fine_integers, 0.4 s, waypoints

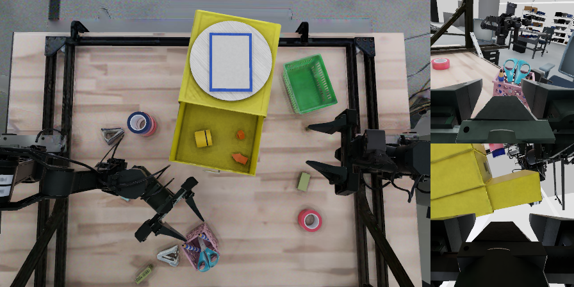R 39 -221 184, 19 98 -1, -95 19 25, 79. L -158 52 110, -69 -72 -5, -72 68 13, 57. Camera 1 3 699, 8 -2 -100, 0 -100 2
3909,-22092,18375,-9203,14656,12478,7900,-15825,5231,11034,7471,-14645,5188,5732

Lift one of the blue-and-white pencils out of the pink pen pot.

3910,-22093,18371,-9206,14657,12476,7900,-16187,4881,11009,7436,-14632,5207,2828
